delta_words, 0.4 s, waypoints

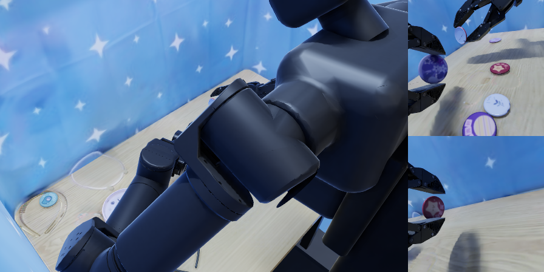R 51 736 856, -82 50 29, 29 79 -55, 48. L -28 760 729, 20 54 81, -33 82 -47, 57. Camera 831, 1 72 69, 100 -1 0

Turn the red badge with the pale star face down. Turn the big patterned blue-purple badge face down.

R left 13 down 12 near 46 tipnear 16 cw 1 tipleft 2 close 10 L left 16 down 3 near 27 tipaway 2 cw 5 tipleft 24 close 7
